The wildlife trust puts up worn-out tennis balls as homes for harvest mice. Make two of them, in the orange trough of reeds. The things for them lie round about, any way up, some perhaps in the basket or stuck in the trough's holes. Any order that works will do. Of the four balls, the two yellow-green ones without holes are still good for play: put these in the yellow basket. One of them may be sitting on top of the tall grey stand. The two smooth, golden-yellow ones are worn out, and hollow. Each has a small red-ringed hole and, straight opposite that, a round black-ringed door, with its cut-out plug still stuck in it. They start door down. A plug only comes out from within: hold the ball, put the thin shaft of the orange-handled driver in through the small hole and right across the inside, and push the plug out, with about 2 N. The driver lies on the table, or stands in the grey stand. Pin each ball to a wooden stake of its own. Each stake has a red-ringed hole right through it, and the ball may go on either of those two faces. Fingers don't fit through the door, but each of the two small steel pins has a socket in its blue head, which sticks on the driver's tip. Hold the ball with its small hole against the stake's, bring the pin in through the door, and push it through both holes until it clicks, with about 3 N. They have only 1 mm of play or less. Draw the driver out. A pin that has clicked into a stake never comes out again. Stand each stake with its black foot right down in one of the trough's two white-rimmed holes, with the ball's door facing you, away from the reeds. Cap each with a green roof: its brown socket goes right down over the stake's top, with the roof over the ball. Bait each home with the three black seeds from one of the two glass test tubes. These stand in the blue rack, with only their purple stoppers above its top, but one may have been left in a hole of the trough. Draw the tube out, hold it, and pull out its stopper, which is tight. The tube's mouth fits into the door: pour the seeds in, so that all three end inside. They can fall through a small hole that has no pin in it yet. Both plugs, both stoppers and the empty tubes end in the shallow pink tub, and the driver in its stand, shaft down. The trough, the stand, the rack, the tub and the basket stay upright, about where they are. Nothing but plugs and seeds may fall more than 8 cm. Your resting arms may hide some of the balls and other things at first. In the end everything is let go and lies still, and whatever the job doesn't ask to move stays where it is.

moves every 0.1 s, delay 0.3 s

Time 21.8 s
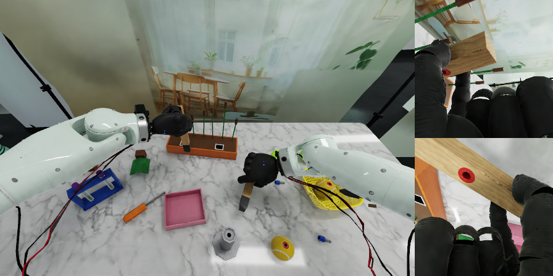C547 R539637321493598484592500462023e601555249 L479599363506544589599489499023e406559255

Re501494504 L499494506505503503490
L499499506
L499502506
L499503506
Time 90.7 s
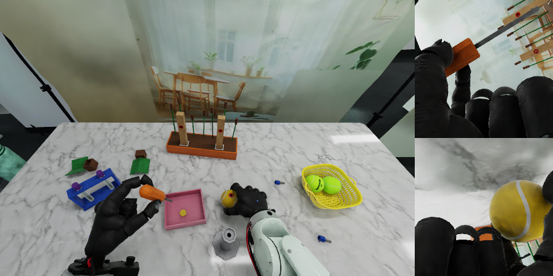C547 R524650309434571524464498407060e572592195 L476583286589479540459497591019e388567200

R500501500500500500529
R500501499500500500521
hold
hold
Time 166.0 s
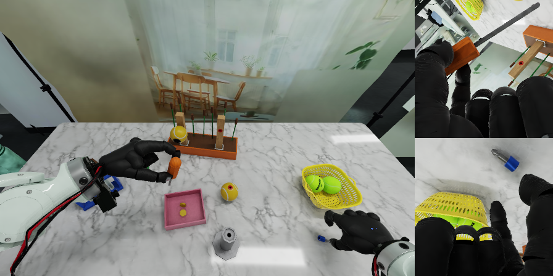C547 R592638282467594508475500403034e625528208 L483583300592531476524504597018e379530234

hold
hold
hold
hold
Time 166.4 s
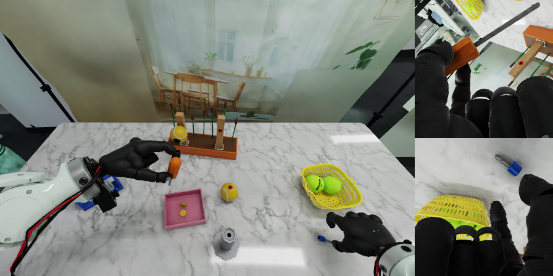C547 R593638281468594509474500403034e625528208 L483583300592531476524504597018e379530234

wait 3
R498510500
R496519500
R495518499499501500500
R496514500
R496512501
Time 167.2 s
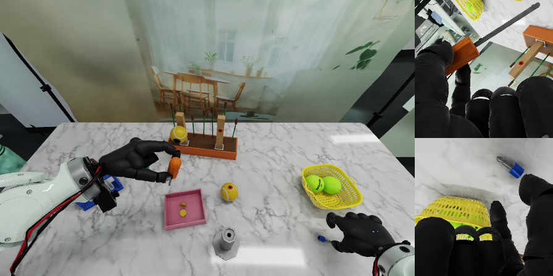C547 R593641281468594509474501404034e625529209 L483583300592531476524504597018e379530234

R497512500
R498510500
R499506500
R499505500
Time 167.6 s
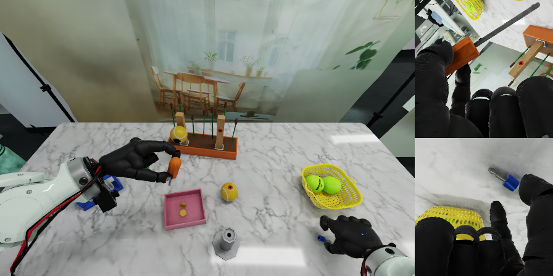C547 R591646281468594509473500404034e624534213 L483583300592531476524504597018e379530234

R498507500
R497508500
R498507501
R499504501500500500467
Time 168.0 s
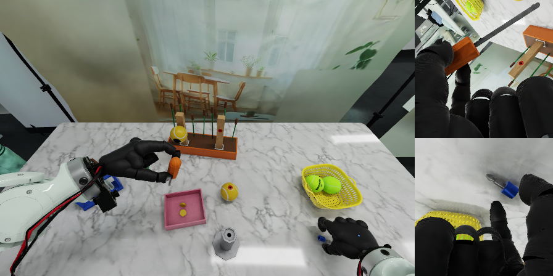C547 R591649281468594509473500404034e624536214 L483583300592531476524504597018e379530234

R499502500500500500467
R499501500500500500492
R499501500500500500492
R499501500500500500492
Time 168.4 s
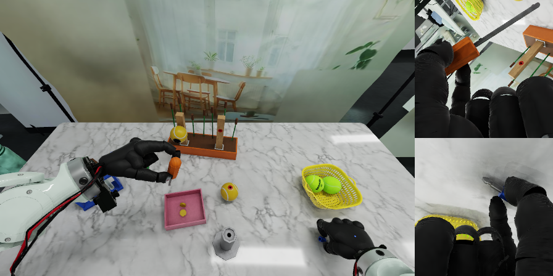C547 R591651281468594509473500404012e623537215 L483583300592531476524504597018e379530234

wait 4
R499487500 L495497486498502498490
R499473500 L490495472496503495490
R499477503 L491497481497501496490
R493480507502501504492 L491497480498501496490
R488477507503501508492 L489494472497503494490
